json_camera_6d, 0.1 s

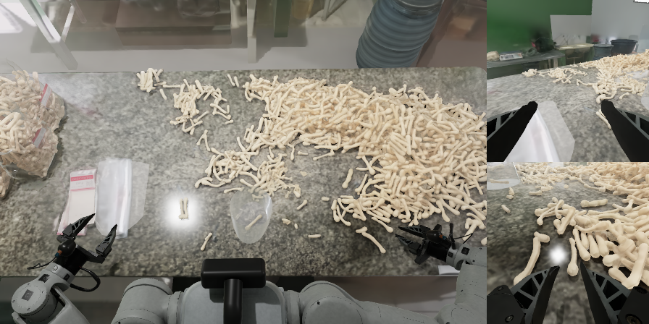R 526 237 1144, -61 -22 77, 65 -69 32, 32. L -415 176 1002, 39 -68 61, 91 37 -17, 82. Camera 1195, -2 -44 -90
{"right": {"position": [0.526, 0.237, 1.144], "rotation": [-0.463, -0.688, -0.559, 0.648, -0.693, 0.316], "gripper": 0.032}, "left": {"position": [-0.415, 0.176, 1.002], "rotation": [0.109, -0.628, -0.770, 0.913, 0.370, -0.172], "gripper": 0.082}}

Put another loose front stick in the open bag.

{"right": {"position": [0.528, 0.236, 1.144], "rotation": [-0.459, -0.689, -0.561, 0.652, -0.690, 0.313], "gripper": 0.033}, "left": {"position": [-0.415, 0.176, 1.002], "rotation": [0.109, -0.628, -0.770, 0.913, 0.370, -0.172], "gripper": 0.082}}
